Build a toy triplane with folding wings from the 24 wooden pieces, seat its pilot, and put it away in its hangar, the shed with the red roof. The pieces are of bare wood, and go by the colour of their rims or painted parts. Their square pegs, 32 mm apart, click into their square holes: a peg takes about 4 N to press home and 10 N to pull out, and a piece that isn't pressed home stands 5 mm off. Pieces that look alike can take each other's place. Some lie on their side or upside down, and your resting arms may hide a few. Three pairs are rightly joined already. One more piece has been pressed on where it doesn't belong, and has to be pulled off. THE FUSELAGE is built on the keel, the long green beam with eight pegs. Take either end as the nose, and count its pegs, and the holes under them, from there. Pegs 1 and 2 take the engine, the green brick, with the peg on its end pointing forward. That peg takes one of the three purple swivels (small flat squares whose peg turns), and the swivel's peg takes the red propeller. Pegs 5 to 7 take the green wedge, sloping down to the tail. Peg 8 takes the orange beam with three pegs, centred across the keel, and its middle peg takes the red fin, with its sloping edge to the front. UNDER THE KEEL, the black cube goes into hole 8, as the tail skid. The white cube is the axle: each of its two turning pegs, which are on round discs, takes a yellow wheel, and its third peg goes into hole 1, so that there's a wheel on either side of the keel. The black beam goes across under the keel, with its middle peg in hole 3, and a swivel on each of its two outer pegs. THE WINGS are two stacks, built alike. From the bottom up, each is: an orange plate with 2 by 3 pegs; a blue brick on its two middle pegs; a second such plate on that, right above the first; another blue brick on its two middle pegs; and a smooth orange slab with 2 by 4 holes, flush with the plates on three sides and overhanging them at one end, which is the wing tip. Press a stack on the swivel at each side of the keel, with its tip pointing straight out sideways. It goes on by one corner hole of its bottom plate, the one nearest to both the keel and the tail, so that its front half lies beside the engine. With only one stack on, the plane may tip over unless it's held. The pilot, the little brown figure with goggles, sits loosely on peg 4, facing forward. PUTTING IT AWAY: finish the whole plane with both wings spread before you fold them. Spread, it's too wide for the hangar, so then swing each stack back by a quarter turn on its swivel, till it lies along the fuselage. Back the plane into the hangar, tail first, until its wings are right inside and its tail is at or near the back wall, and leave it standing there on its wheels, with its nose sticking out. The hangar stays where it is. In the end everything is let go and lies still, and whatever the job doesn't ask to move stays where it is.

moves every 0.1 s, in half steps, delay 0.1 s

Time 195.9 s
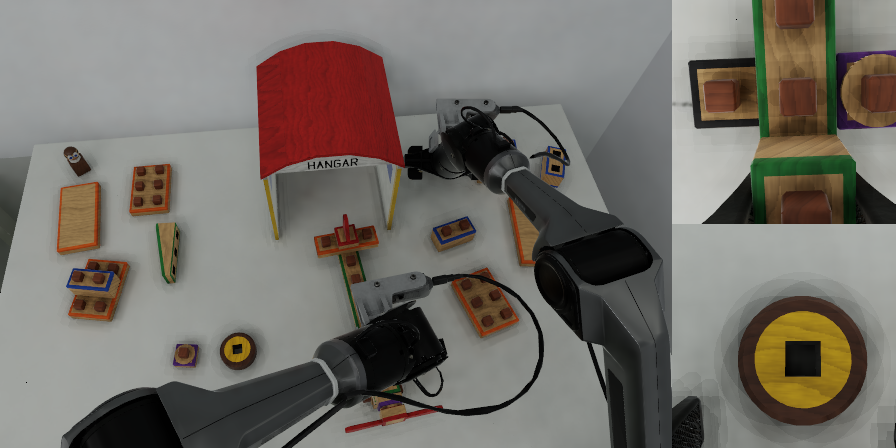C559 R545690387500589546600501498080 L512681297497599516598500521031

R503440506510500499500
R502462504508500501500
R500484500
hold
